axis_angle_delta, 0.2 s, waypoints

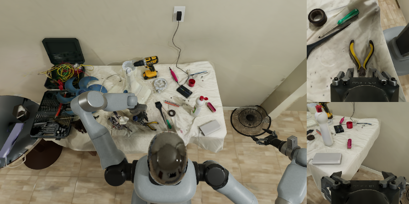R 291 -592 150, 71 39 -59, 45 -89 -4, 102. L 403 117 15, -9 -33 -94, -96 27 0, 41. Camera -160 33 1273, 51 3 -86, 2 -100 -2

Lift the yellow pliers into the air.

left position: -0.1 0.0 -0.4; rotation: -0.89 0.38 -0.23 0.2; gripper: 4.0
